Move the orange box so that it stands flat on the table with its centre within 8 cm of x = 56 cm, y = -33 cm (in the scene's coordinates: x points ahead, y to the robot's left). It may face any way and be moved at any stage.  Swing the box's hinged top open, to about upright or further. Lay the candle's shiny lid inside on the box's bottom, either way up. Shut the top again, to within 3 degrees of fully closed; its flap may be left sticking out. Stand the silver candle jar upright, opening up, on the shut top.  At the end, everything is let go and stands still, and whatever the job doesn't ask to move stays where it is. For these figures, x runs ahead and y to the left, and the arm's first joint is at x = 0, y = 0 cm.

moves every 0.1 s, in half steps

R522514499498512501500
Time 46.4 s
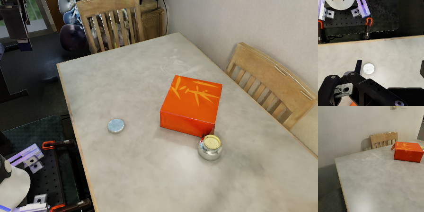C548 R427564355479597507464485592087e344511284

R546528497497526499500
R586554494495548498500
R618574490493566499500
R638588486488578500500
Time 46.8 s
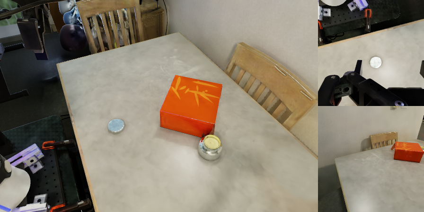C548 R438571355481598510485487598087e347508289

R647594486487584500500
R650596487485586501500
R651594488485586501500
R650594491485586501500
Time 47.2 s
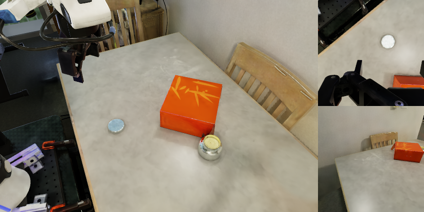C548 R459585353486598512527492596087e358501300

R651592493487586500500
R654588494487586500500
R656586494487586500500
R658586493488586502500
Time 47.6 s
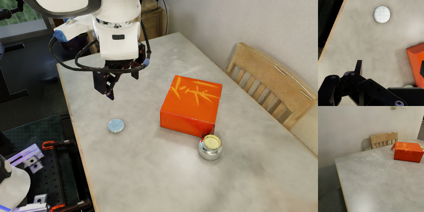C548 R480599351492599512565496576087e376497308

R661588494488586502500
R662590496488586502500
R665592497488588502500
R665592497489588501500
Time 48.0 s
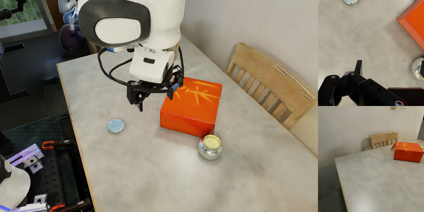C548 R501613349497600508591500541087e399498313

R666594499489588501500
R667594498489586501500
R667594498489586501500
R668598495490584499500
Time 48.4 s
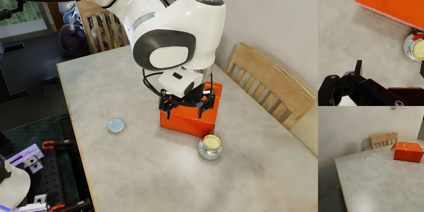C548 R522626348499600504600501499087e421505315

R665604494490582499500
R647608497493558499500
R628612501493534499500
R599592503495516498500
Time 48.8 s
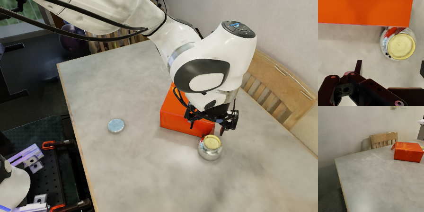C548 R540642346499600501596501472087e440517317

R577570504496508497500
R554538503496506497500
R535514501
R525500500
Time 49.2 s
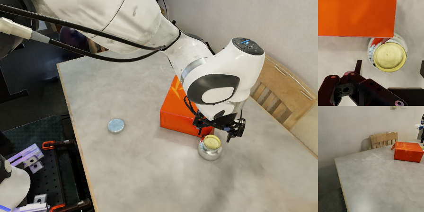C548 R547649346499600501596501470087e447525318

R516494500
R511496499
R508498498
R505500497
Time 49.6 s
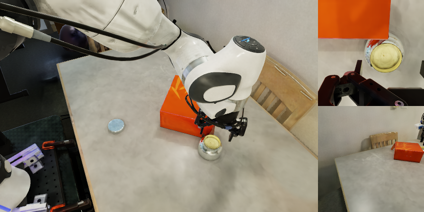C548 R548648347500600500595500470087e447525319

R504502498
hold
hold
hold
